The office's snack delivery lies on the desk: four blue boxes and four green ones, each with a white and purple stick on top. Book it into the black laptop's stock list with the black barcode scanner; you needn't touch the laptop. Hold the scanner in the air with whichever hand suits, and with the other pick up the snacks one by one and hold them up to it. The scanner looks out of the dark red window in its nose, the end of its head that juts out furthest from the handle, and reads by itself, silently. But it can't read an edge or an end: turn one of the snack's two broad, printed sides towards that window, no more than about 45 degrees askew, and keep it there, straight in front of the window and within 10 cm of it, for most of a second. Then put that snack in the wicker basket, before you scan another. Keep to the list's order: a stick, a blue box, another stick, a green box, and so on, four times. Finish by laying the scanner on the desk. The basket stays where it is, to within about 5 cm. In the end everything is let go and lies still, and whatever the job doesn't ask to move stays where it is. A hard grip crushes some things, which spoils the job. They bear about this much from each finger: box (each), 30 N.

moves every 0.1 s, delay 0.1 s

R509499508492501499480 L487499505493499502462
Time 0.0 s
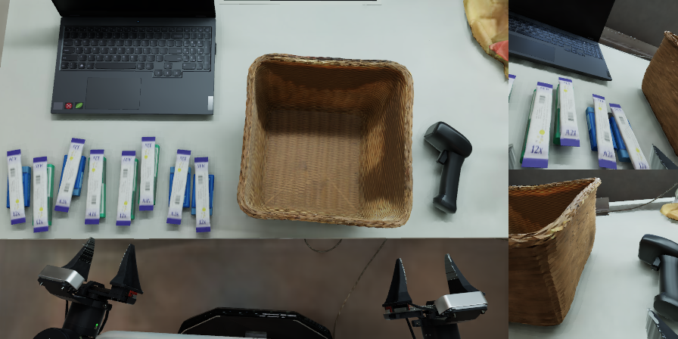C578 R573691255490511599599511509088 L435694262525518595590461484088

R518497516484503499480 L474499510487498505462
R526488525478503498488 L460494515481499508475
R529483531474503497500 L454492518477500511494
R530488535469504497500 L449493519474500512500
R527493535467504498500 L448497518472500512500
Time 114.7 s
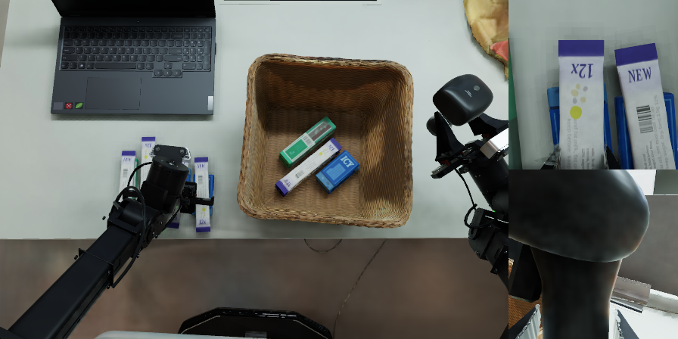C578 R580670318448484584585497552046 L461719292507592538599498487027

L532423505515509492490
L535427504515510492490
L541431504516511492490
L545431506518511491490
L551435507520511490490
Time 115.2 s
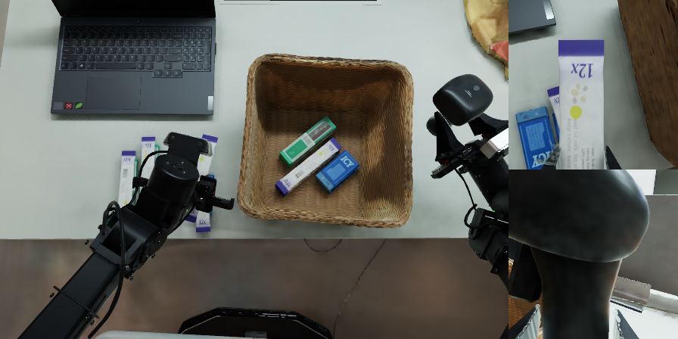C578 R580670318448484584585497552046 L478688292525583550595489470027

L553437508520510489490
L558439511521510488490
L560443513522509488490
L563449514523509487490
L565451515523508486490
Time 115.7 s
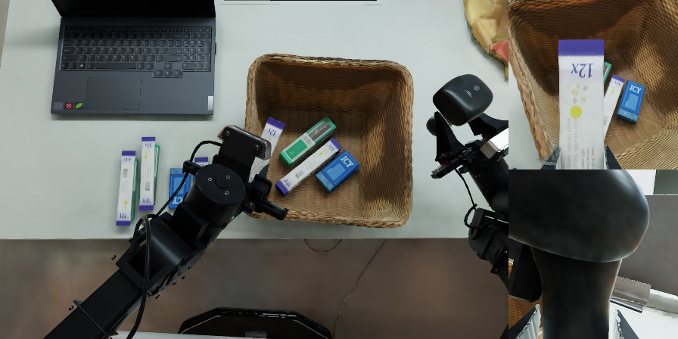C578 R580670318448484584585497552046 L505667292548564560585484449027

L566453516524507486490
L567455516524507485490
L567456515524507484490
L567457515524507484490
L563457513523506484490
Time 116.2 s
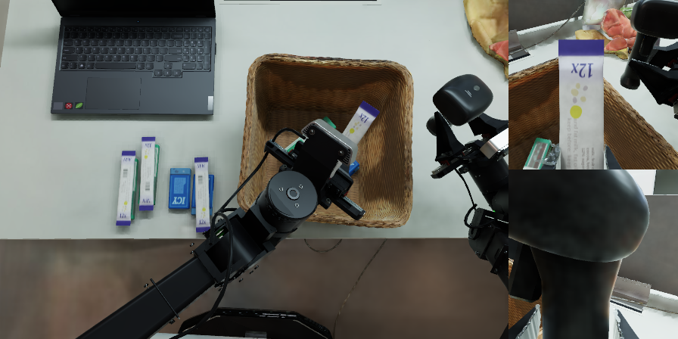C578 R580670318448484584585497552046 L539657295567536564572486433027

L558459511521506484490
L543463508517504487490
L530466505515503489490
L513470503510501491490
L503472502507500493490
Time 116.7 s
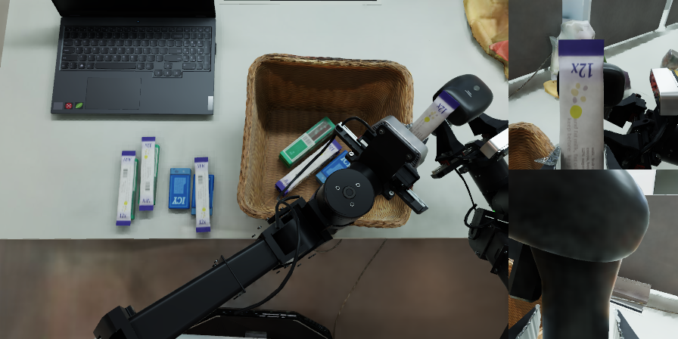C578 R580670318448484584585497552046 L562651298577514562564491423027

L497474501505499494490
L496476501505498495490
L496479501505498495490
L496479501505498495490
L496481501504498496490
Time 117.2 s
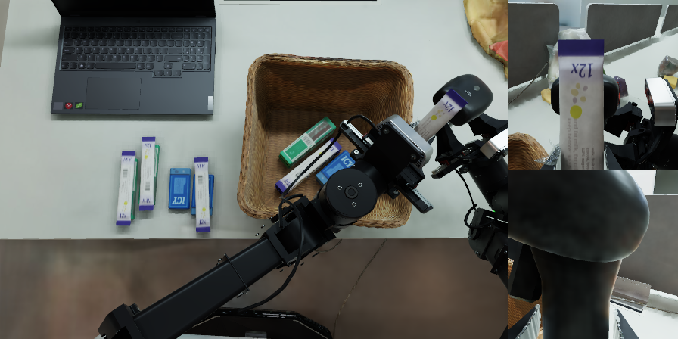C578 R580670318448484584585497552046 L563649298578510562563491423027

L497487501502499497490
L498490500
L499494500
L499497500
hold
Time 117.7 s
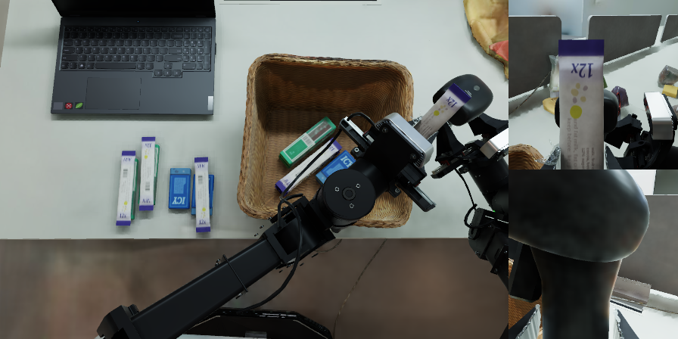C578 R580670318448484584585497552046 L562645298577507563563491423027

hold
hold
hold
L491512500496500505490
L481523500492501511490
L471540499486502518490
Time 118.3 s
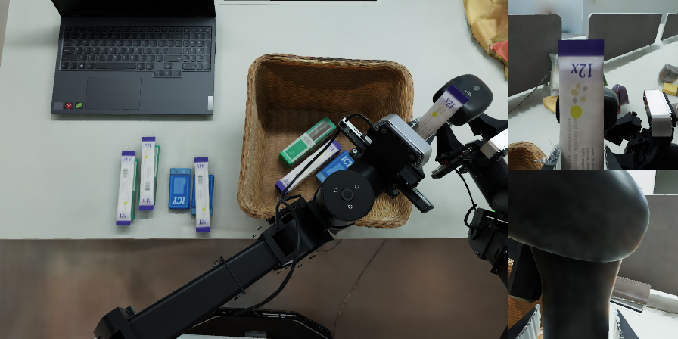C578 R580670318448484584585497552046 L561646298577510563564491423027

L465552501483502523490
L464561500480503526490
L466564499480503527490
L468565499480504526490
L470564500480503526490
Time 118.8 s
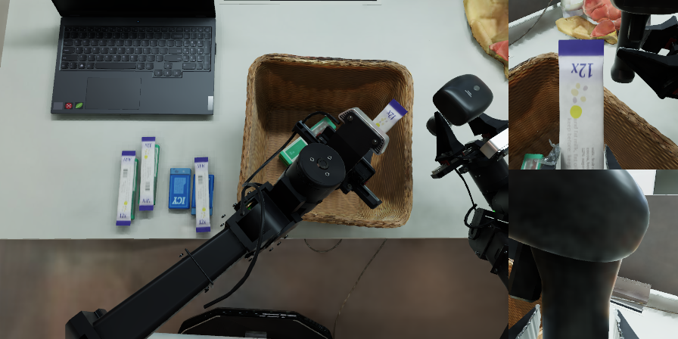C578 R580670318448484584585497552046 L544667300568550554565495424027

L472571501479503527490
L473575500479503527490
L477576498480504524490
L480575497482503522490
L487568496486503517490
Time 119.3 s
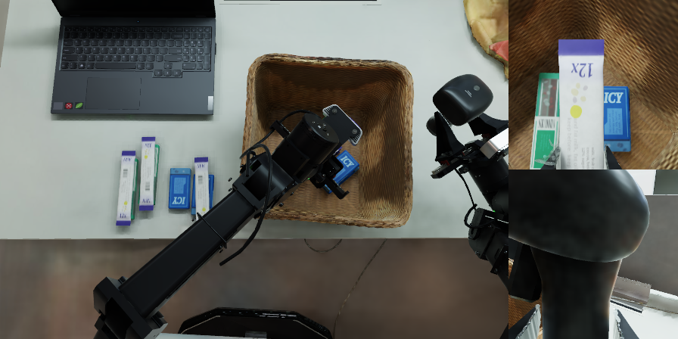C578 R580670318448484584585497552046 L533696303544583535564499424027

L491560496490502512490
L496543497494502507490
L498531498497501504490
L498519498498501502514
L498513498498500502512
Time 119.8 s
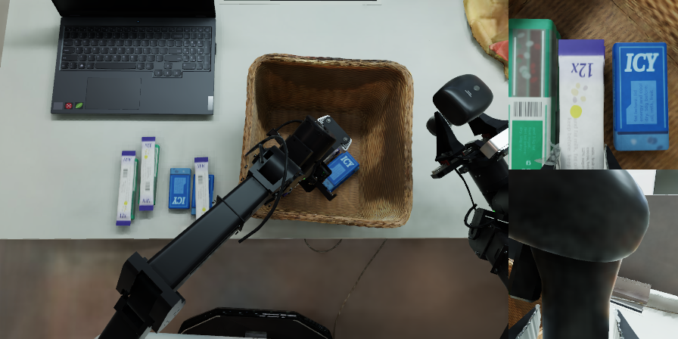C578 R580670318448484584585497552046 L530715303533591526563499423028

L498509498498500502508
L498509497
L497509497
L497510497498500502500
L497508497
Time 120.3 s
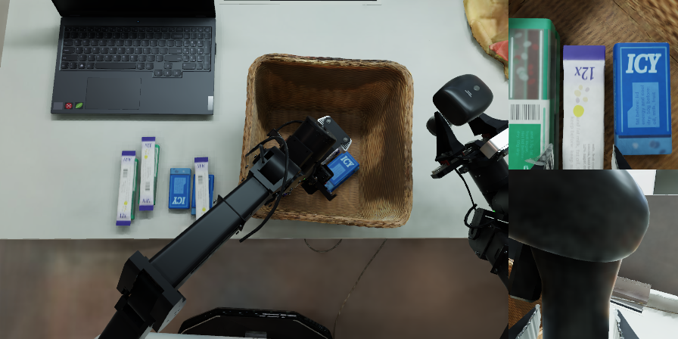C578 R580670318448484584585497552046 L530716303533591526563499423038

L498505498
L499502499
L500502499
hold
hold
hold
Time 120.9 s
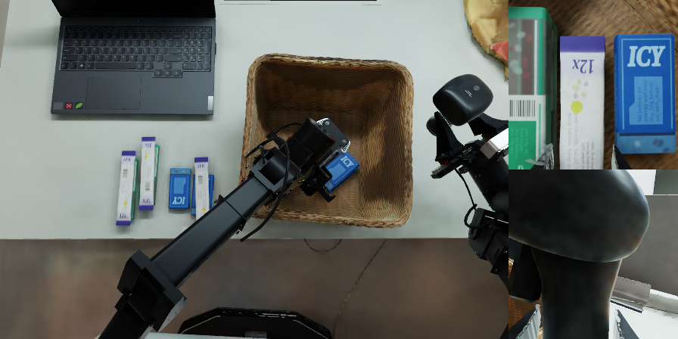C578 R580670318448484584585497552046 L529717302532591525563499423038

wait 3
L499482499
L499465497500498501500
L493444493501493501500
L487436487500489502500
L473435483499485501500
L463436483500483500500
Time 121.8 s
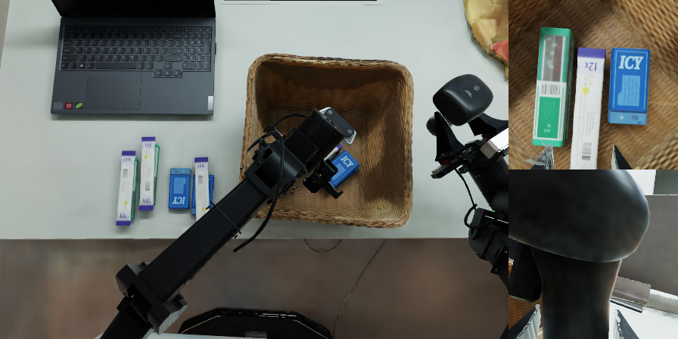C578 R580670318448484584585497552046 L527697300529591529570501428038

L451447483499481499500
L443451486500479498500
L435463488501478497500
L432476488502477497500
L433495490502477496529
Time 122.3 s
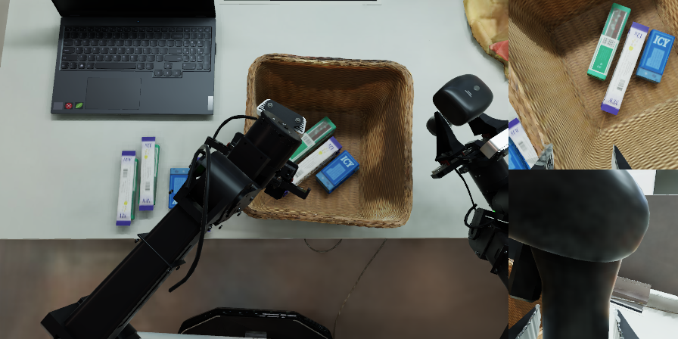C578 R580670318448484584585497552046 L502675294520591536588499452038

L434508492503478496529
L441527494503479497517
L447538495504480498500
L457548498504482499500
L463553499505483499500
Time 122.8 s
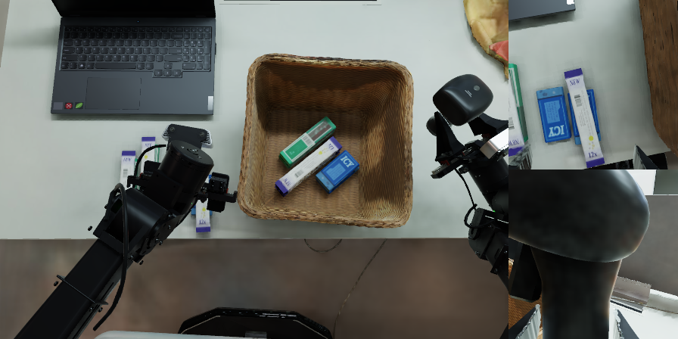C578 R580670318448484584585497552046 L471687290509591541599498483066

L472554501505485500500
L478553502505486500500
L487541504504490500500
L493531505504493499500
L498515506503497499500
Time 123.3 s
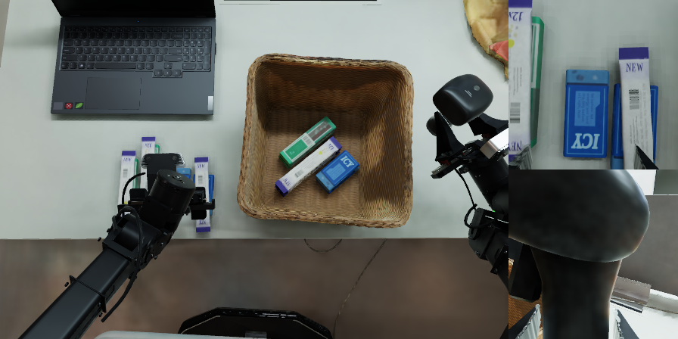C578 R580670318448484584585497552046 L459712288499590545600500503066

L499504504
L499498503
L500499502
L500499502
L500499501
L499499501
L498509508501503501486
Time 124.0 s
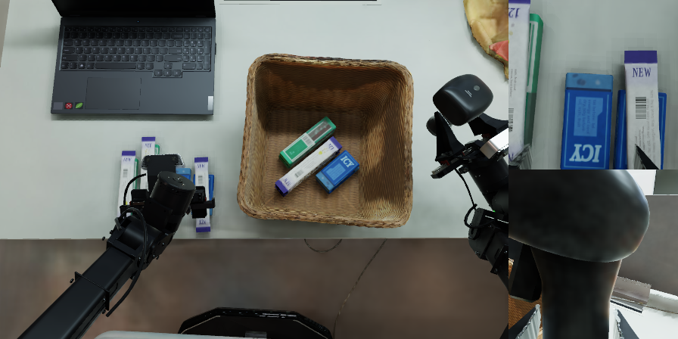C578 R580670318448484584585497552046 L459715289499589546600499504066

L497518516501506501486
L499525512500506500491
L502524505500504499500
L503517501
L503511501
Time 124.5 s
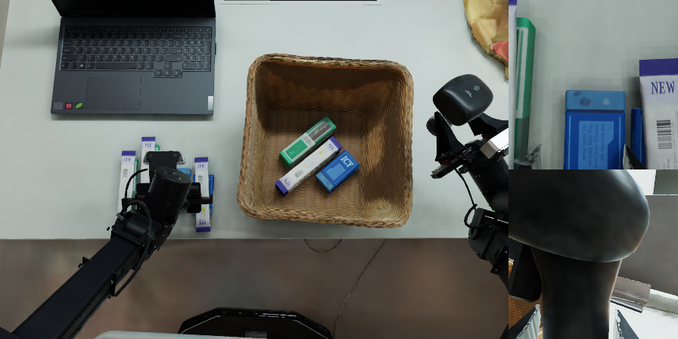C578 R580670318448484584585497552046 L458723293500588547600499501052

L501508500
L499510498
L499509497498502500484
L499508496497501501484
L499504496498501501490
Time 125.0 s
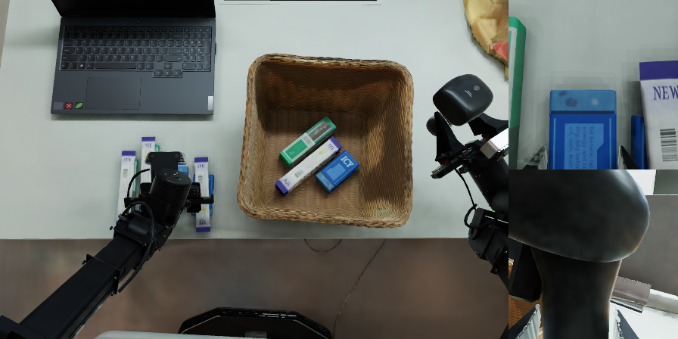C578 R580670318448484584585497552046 L458726294502588548600498500044

L500503497498501500495
L500503497
L500503497
L501503497498501500506
L501503497
L501503497
L500503497
L500503497
L500502497
L500502497
L500502498
L500502498
L500502498
L500502498
L500502498
L500502498
L500501498
L500501498
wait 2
L499501499500500500514
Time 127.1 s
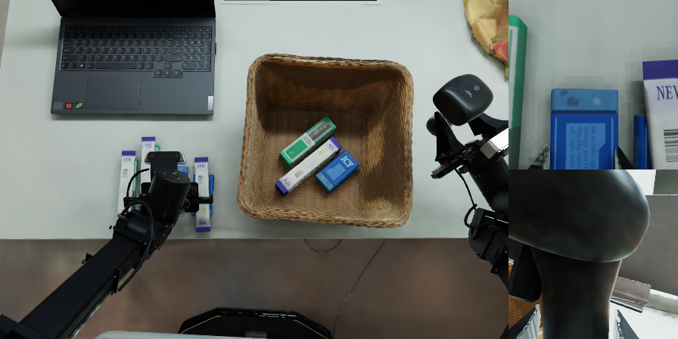C578 R580670318448484584585497552046 L458726294502588548600498500040

L499501499500500500509
hold
L500496505
L500496505
L500496504
L501497507
L502498510
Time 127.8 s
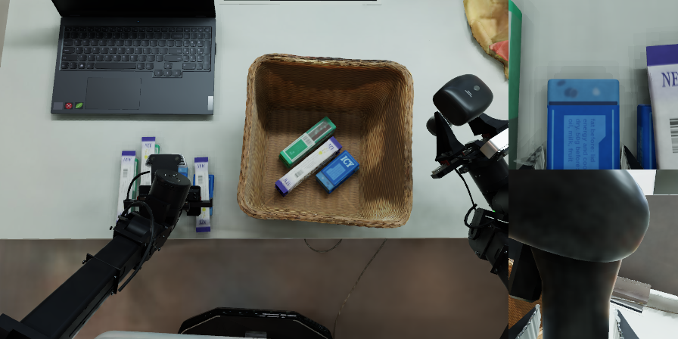C578 R580670318448484584585497552046 L458727292502589545600499498050

L502498509
L501498506
L501498504502500500486
L501498505502500500486
L501498504502500500492
